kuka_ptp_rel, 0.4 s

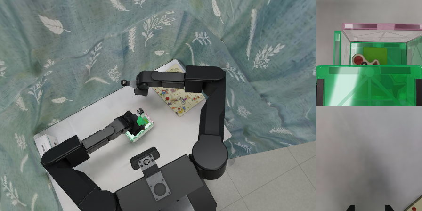R joints -69 36 86 -92 -72 3 69, 466 -117 165, 12 20 -97, 86 -51 0, 20. L joints 56 -25 -92 106 58 7 -54, 331 -36 110, 10 -47 -88, -97 -24 2, 76. Camera 35 -16 1291, 26 -13 -96, -45 -89 0

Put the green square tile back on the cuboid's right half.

R: PTP_REL {A1 -1.09, A2 -0.06, A3 1.33, A4 0.30, A5 -0.80, A6 -0.09, A7 -0.75}
R: GRIP(21.5)
L: PTP_REL {A1 -0.46, A2 2.85, A3 -0.50, A4 -0.37, A5 -0.52, A6 1.91, A7 -0.42}
L: GRIP(70.6)
